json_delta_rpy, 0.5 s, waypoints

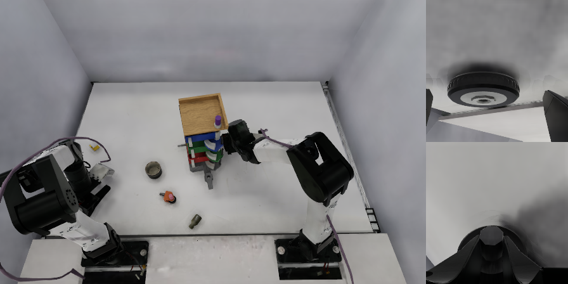R 414 -55 35, 70 13 -70, -69 -14 -71, 16. L 147 451 22, -24 12 -96, -48 -88 1, 86. Camera -109 9 852, 53 -2 -85, -2 -100 1

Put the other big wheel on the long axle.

{"right": {"position": {"x": 2.8, "y": 0.8, "z": 3.5}, "rotation": {"roll": 0.1, "pitch": -1.1, "yaw": -0.8}, "grip": 0.00}, "left": {"position": {"x": 0.0, "y": 2.0, "z": -10.0}, "rotation": {"roll": 0.3, "pitch": -0.5, "yaw": -0.1}}}
